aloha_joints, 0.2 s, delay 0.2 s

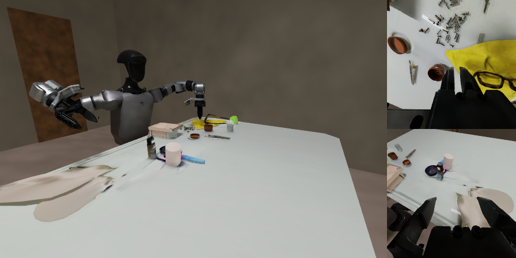R joints 37 -68 -80 -4 37 51 85, 170 -345 152, 71 39 -59, 47 -88 -2, 81. L joints -114 101 -109 15 -13 -65 -76, 228 271 62, 9 -12 -99, -54 83 -15, 10. Camera 817 -668 317, -54 80 -28, 83 56 0
[-1.983, 1.756, -1.895, 0.263, -0.228, -1.129, -1.327, 0.13, 0.638, -1.189, -1.400, -0.069, 0.642, 0.883, 1.481, 1.00]

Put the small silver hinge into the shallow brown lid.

[-1.988, 1.907, -1.903, 0.083, -0.149, -1.169, -1.377, 0.12, 0.638, -1.189, -1.400, -0.069, 0.642, 0.883, 1.481, 1.00]
